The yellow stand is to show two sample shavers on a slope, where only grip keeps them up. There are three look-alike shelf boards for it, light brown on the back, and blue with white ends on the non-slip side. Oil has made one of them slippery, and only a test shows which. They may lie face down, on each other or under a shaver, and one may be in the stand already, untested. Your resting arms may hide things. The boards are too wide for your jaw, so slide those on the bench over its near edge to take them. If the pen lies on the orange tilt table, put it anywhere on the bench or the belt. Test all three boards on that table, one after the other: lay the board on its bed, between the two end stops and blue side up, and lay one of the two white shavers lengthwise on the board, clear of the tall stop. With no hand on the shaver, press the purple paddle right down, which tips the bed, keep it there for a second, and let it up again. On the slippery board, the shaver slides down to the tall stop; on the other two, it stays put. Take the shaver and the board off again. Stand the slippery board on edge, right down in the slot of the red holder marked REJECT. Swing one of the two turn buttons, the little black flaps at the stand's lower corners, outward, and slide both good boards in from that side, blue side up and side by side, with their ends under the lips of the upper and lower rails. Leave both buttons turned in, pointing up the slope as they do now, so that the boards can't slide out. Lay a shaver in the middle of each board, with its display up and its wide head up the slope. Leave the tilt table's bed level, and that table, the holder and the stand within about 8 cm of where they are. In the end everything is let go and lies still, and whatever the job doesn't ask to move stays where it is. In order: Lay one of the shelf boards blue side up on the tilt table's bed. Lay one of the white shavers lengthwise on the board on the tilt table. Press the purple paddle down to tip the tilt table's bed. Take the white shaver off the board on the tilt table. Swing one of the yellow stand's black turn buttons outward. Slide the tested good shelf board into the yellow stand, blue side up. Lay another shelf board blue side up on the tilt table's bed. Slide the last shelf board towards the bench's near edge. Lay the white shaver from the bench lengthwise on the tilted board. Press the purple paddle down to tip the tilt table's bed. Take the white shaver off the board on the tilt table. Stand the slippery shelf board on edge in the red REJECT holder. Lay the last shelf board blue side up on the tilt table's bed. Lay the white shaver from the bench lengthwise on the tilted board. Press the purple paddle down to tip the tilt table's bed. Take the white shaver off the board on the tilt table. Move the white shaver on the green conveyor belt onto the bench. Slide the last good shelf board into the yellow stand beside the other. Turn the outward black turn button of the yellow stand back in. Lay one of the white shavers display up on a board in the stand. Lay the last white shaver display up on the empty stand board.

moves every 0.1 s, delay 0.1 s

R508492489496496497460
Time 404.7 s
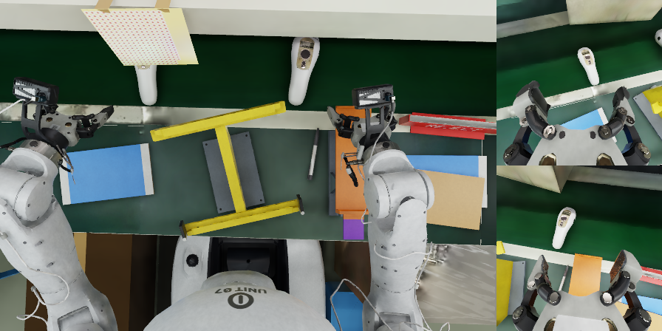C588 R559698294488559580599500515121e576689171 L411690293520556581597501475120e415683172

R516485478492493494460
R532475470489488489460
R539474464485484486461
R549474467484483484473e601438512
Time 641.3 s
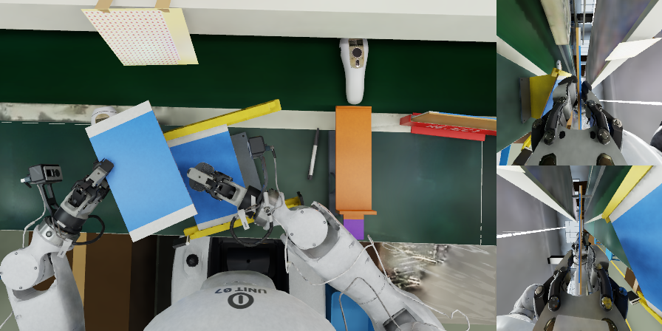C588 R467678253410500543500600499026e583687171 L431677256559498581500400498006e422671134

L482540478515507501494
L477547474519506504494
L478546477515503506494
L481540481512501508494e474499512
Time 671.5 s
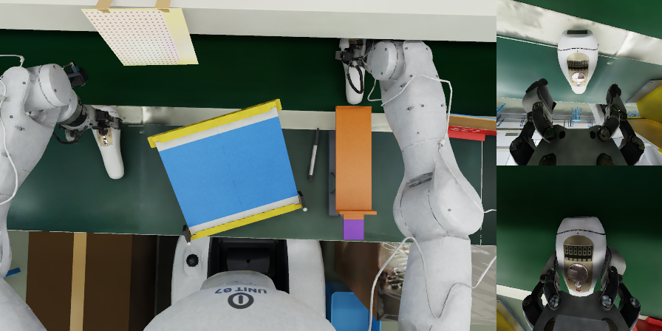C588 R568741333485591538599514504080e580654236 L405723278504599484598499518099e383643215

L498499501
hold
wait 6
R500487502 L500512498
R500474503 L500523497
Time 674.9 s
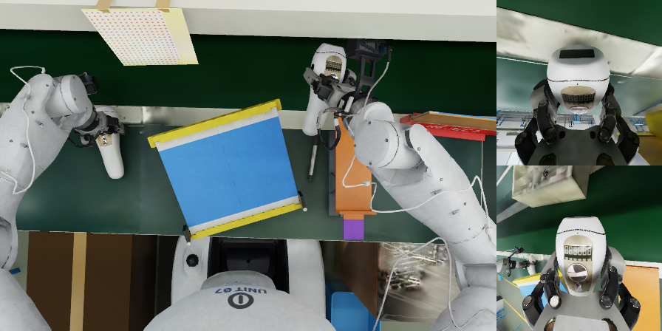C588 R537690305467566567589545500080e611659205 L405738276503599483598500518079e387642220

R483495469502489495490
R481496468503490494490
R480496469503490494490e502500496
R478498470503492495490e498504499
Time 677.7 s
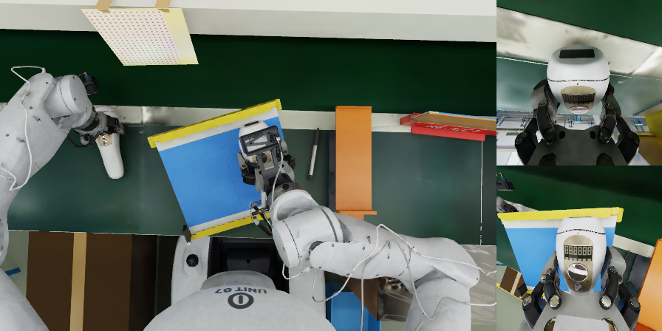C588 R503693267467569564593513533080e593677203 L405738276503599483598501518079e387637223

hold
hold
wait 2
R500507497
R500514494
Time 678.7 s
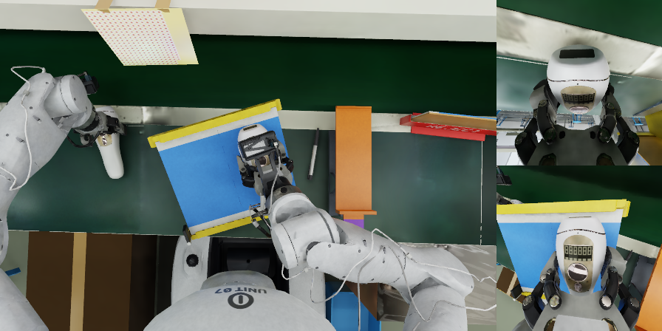C588 R503698265467569565593513535080e592680196 L405738276503599483598501518079e387637223

R500511500
R500509501e491508486
R500506501499500499525e491507488
R500504499499501500525
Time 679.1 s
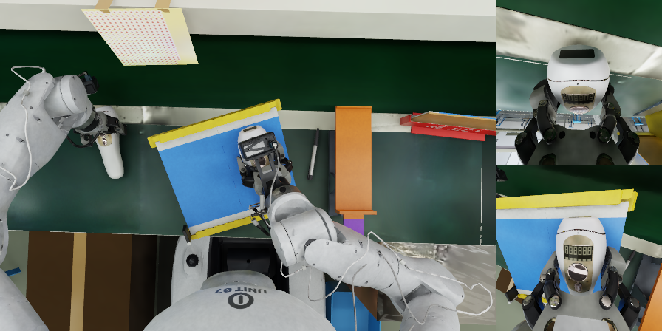C588 R503702265467569564593513534081e589683191 L405738276503599483598501518079e387637223

R500500500500501500521
R501501499500500500505
R500501500
hold
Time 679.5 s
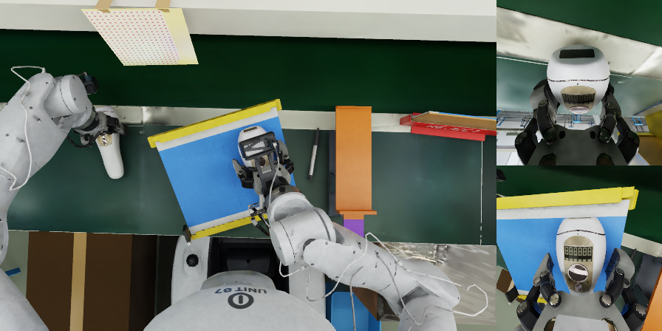C588 R502702265467569564593513534103e588684190 L405738276503599483598501518079e386637223

hold
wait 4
R500485504501501501500 L500485499
R501470509502501501500 L500471499
R500457513505500502500 L505458502504501497490
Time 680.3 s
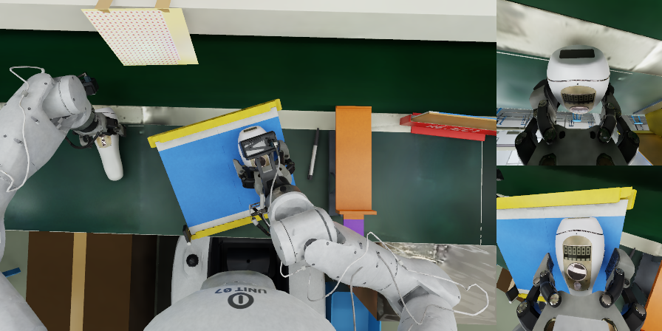C588 R503700266468570564593513533103e588684191 L405735275503598482598501518079e385635221

R500456514505500502500e487501516 L511453501507501494490
R502464512504501502500e487502510 L518443497511502489490
R505473510503501502500 L524436495514503486490
R516483512501501500500 L529433493515502485490
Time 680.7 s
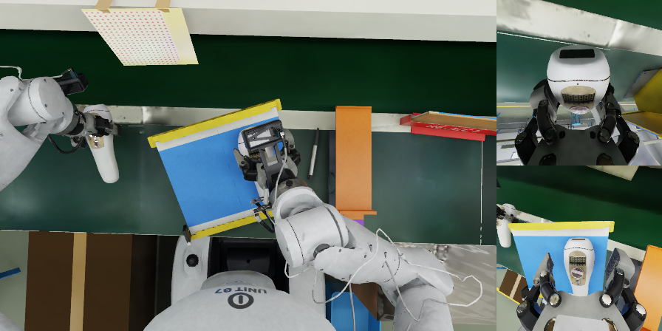C588 R504686271467566568594513533103e585683197 L410716273514599492598488516079e376627212

R525488515500502500500 L533435491515502484490
R545490522499504499500 L536442489513501485490
R559491527498505498500 L538448488511501486490
R566491531498506497500 L540458486508500489490
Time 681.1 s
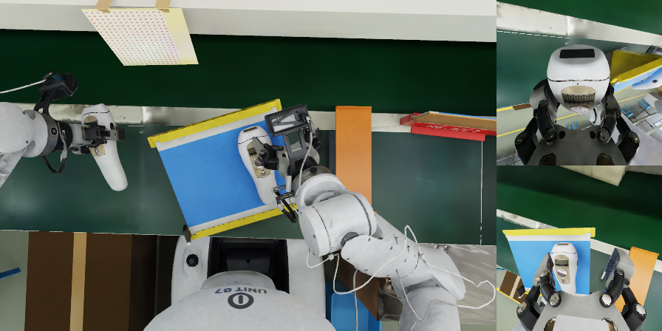C588 R517682277469567567594513531103e591680197 L424692269536593509592463510079e368619196

R566492531498506497500e540473499 L540466486507499492490
R559493527498506498500e539470500 L542477484504498497490
R554493525499505497500 L544485483502497501490
R538494518499503498500 L543493484501497504490
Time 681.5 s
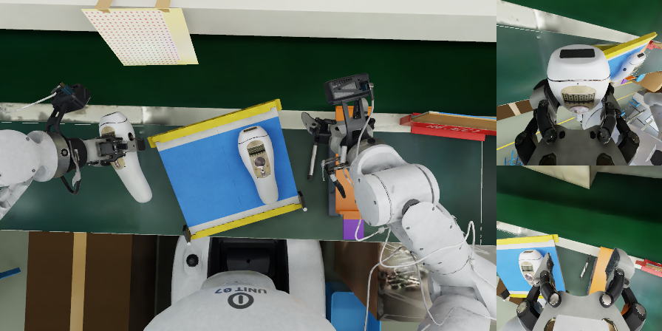C588 R541679287475571566596511524103e605671196 L440681263543589517588455512079e367616191

R529496514500503499500e519481500 L539498486501497507490
R514498507e518480501 L535503487500497511490
R507499502 L534506487500497512490e520455549
L531509489501497516490
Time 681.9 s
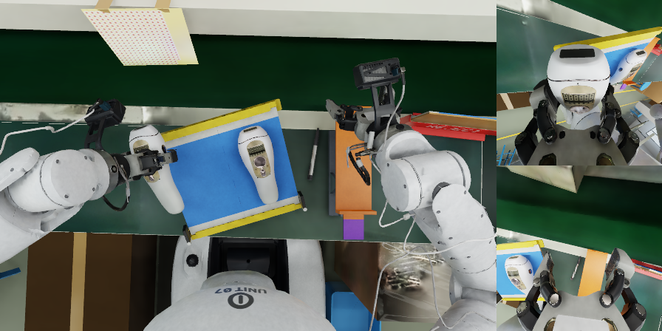C588 R551678292478571567597510521103e611665196 L456682256533593518592464518079e371615202

L525513491502495521490e557414567
Re509488503 L519519491503494527490e573428571
Re511485503 L515524492504494529490e587444569
L513524492504495526490e589457557
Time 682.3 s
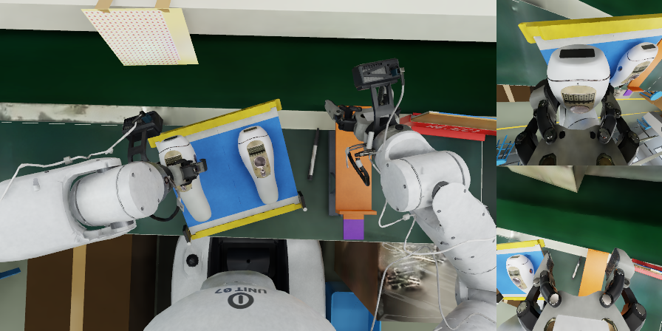C588 R551678292478571567597510521103e613663196 L468687252516597518595480523079e386596222

L513521494504497522490e588465542
L507511499503500513490e553481521
Re505492502 L503501503502501504490
Re505493502 L500498503
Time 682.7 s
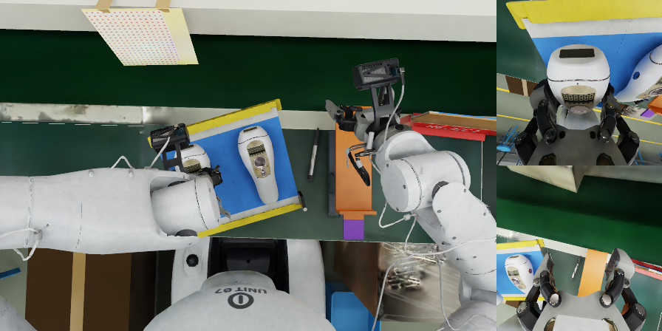C588 R550678292478571567597510521103e614661196 L472694249493597521596501527079e411585236

L501498502
L501499502
L501499502
hold
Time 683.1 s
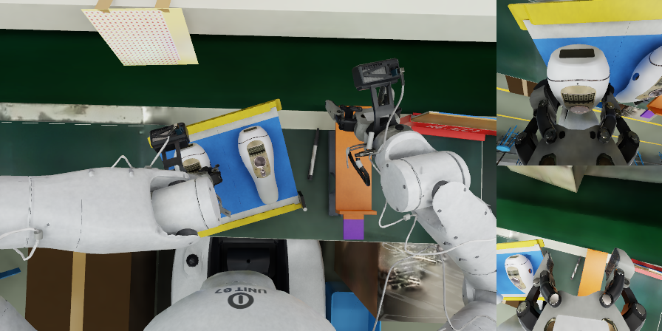C588 R551678292478571567597510521103e614660196 L472694250492597521596502527079e412585236

hold
hold
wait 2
L500508498
L500515495
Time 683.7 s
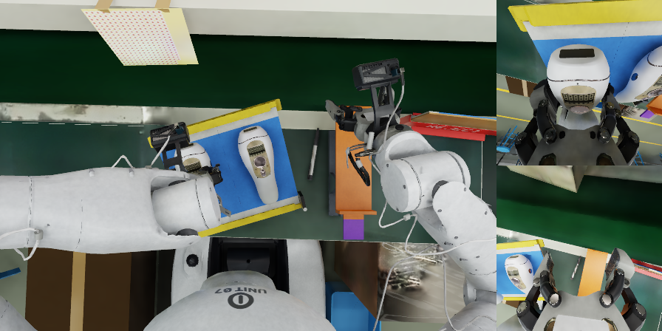C588 R551678292478571567597510521103e615660196 L472694250493597522596501527079e412585237

L499517495500500500490e517495504
L499515497e519490502
L497511501
L497511501
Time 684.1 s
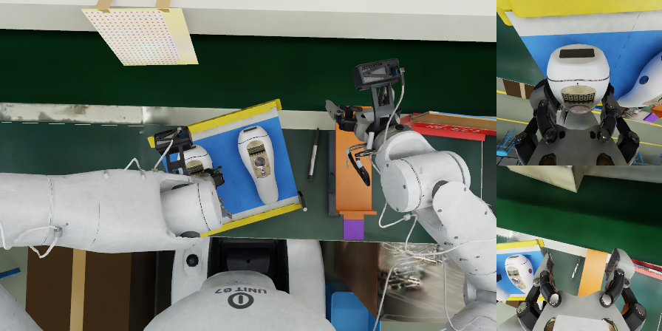C588 R551678292478571567597510521103e615660196 L472699249493597523596501527079e417584238

L499507500499499500525
L499504498499499500525e507496500
L500502499500500500521e506495499
L498501499500500501505
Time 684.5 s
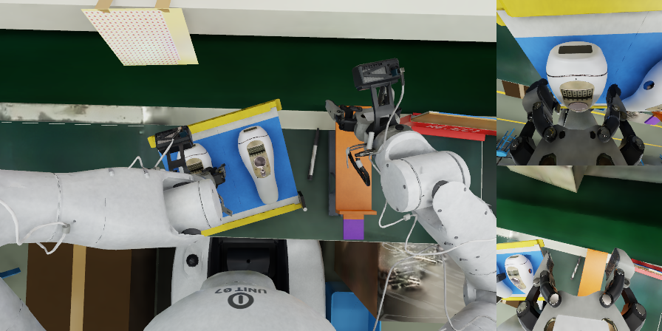C588 R551678292478571567597510521103e615660196 L472702250493597523596501527100e419584239

L499501498
L499501498
hold
hold
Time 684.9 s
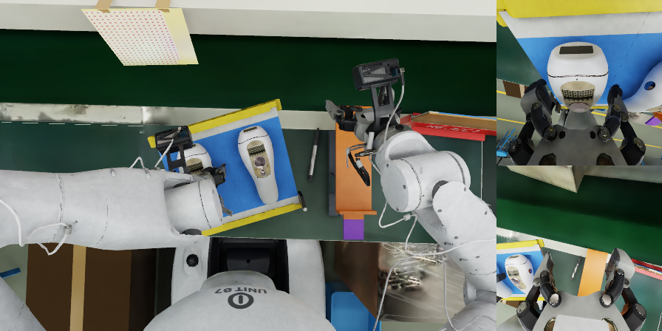C588 R551678292478571567597510521103e615660196 L472702250492597523596501527103e419583238

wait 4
R503505496 L500485501
R507509492 L499471503
R510512489 L501461507
R510512488 L501459507e498463474
R509512488 L498466507e502464474
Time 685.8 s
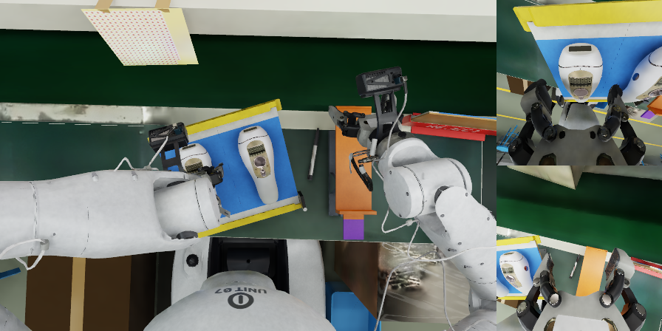C588 R553681289478571567597510521103e617659191 L472691250492597521596502527103e416577233

R508511489 L493473508
R505507494 L484483507502501500500
R502503498 L477488507e486486479
Re502496501 L459491508502501500500e474487471
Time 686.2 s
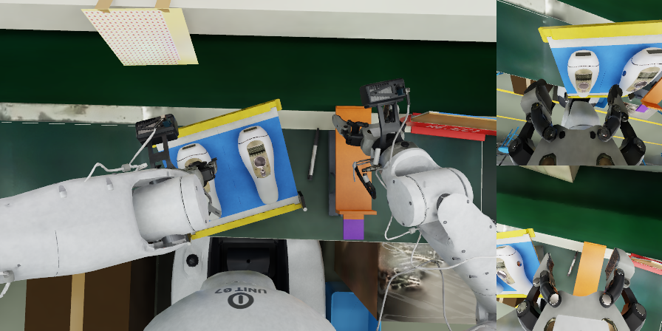C588 R555684286478571567597510521103e619657186 L468682252493597523597501526103e412568224

Re502496501 L444489514504501501500
L437490513503500500500
L437491512502500500500e461499456
L445492510502499500500e478492459
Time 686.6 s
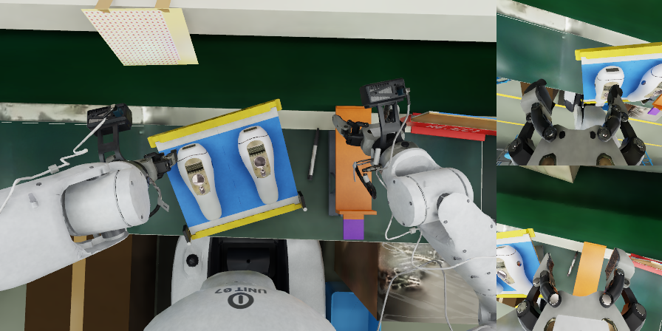C588 R556684286478571567597510521103e620656186 L446679257493596527598500522103e398566211

L451491510503500500500
L464493508
L473494507e498494483
L486496505e503494492
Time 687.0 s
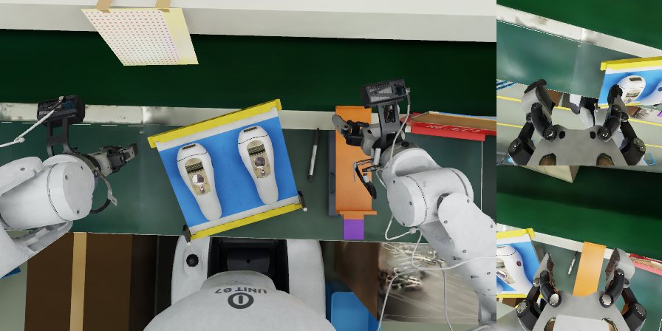C588 R556684286478571567597509521103e620656186 L429676260494595529598500521103e391565199

L493498503
hold
hold
hold
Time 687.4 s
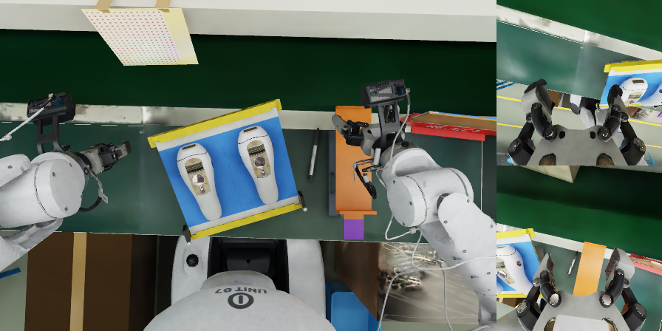C588 R555684286478571567597510521103e620656186 L427676261494595530598500522103e391563197

hold
hold
hold
hold
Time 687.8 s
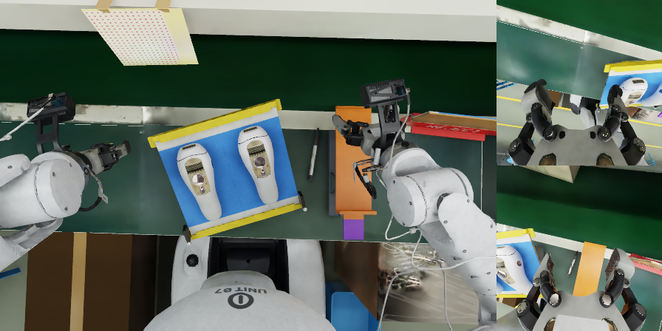C588 R555684286478571567597510521103e620656186 L427676261494595530598500522103e391563197

hold
hold
hold
hold
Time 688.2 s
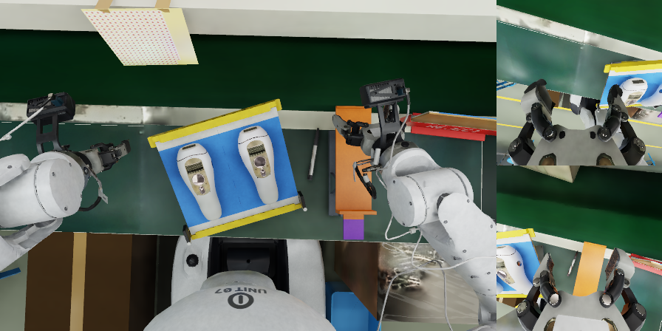C588 R555684286478571567597510521103e620656186 L427676261494595530598500522103e391563197

hold
hold
hold
hold
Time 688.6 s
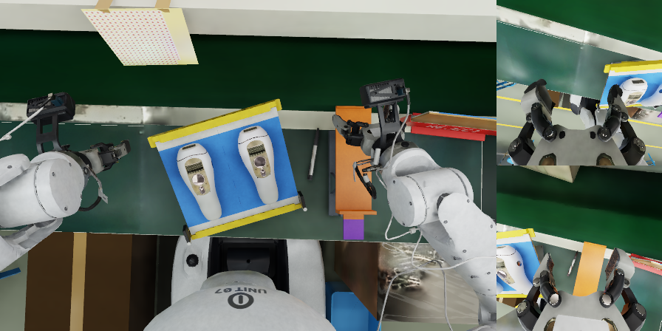C588 R555684286478571567597510521103e620656186 L427676261494595530598500522103e391563197

done
